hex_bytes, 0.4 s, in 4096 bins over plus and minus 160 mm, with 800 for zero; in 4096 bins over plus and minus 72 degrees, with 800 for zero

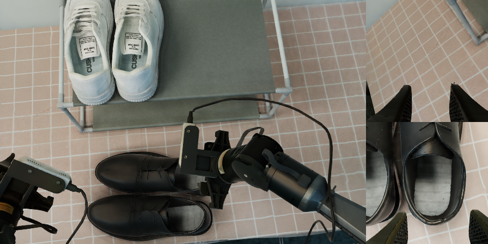R 44 792 134, -32 94 8, 10 -5 99, 47. L -295 702 133, -15 67 72, 80 52 -31, 28. Camera 956, 0 96 29, 100 0 0

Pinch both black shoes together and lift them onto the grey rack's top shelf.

7E26C68F184F9917FF584800800800800800800B90
